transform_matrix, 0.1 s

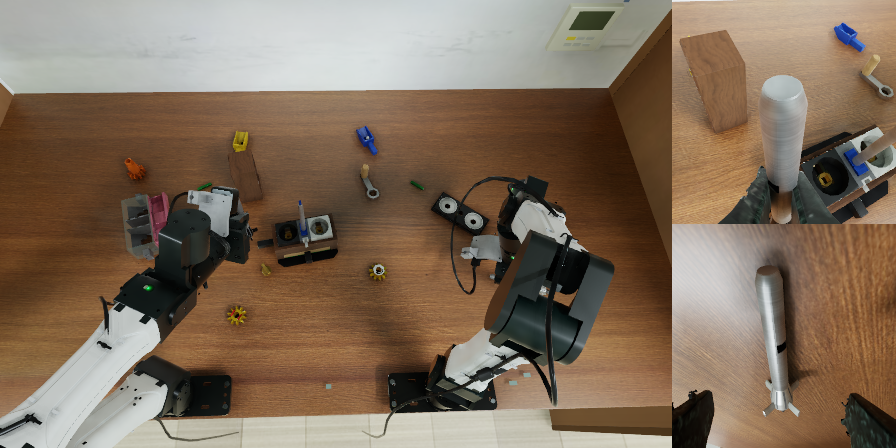R 223 -436 52, -16 -39 -91, 92 -38 0, 67. L 297 123 182, 80 -31 -52, -29 -95 13, 12. Camera -46 -36 878, 43 -2 -90, -2 -100 2
right matrix: 0.346 0.925 -0.160 0.223 0.839 -0.381 -0.387 -0.436 -0.419 -0.001 -0.908 0.052; gripper: 0.067
left matrix: 0.532 -0.289 0.796 0.297 -0.047 -0.948 -0.313 0.123 0.846 0.129 -0.518 0.182; gripper: 0.012

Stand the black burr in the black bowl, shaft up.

right matrix: 0.346 0.925 -0.160 0.223 0.839 -0.381 -0.388 -0.436 -0.420 0.000 -0.908 0.052; gripper: 0.066
left matrix: 0.411 -0.437 0.800 0.301 -0.141 -0.897 -0.418 0.090 0.901 0.059 -0.430 0.168; gripper: 0.000
